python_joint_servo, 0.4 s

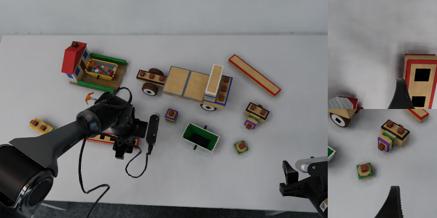R joints 8 22 -20 -1 42 1, 168 -277 168, 76 10 -64, 14 -99 1, 57. L joints -30 103 -59 1 51 67, 268 142 39, -1 1 -100, -99 17 1, 49. Camera 1 -6 849, 41 6 -91, 1 -100 -6
right.servo_j([0.148, 0.381, -0.347, -0.014, 0.741, 0.021])
right.gripper.move(0.057)
left.servo_j([-0.530, 1.793, -1.031, 0.016, 0.881, 1.173])
left.gripper.move(0.049)

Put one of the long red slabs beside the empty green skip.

left.servo_j([-0.531, 1.830, -1.003, 0.018, 0.805, 1.170])
left.gripper.move(0.050)
